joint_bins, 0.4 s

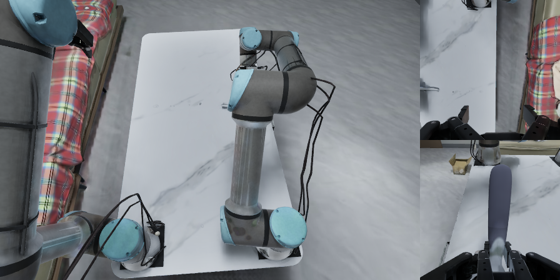R joints 81 -46 62 -65 -96 -7, 582 -232 99, -66 0 -75, 0 100 0, 25. L joints 75 -109 74 -71 -86 -14, 378 306 568, 29 0 -96, 0 100 0, 88. Camera -138 -11 961, 52 -3 -85, -7 -100 -1

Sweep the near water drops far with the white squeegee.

128 130 125 129 128 128 1 128 128 128 128 128 128 255
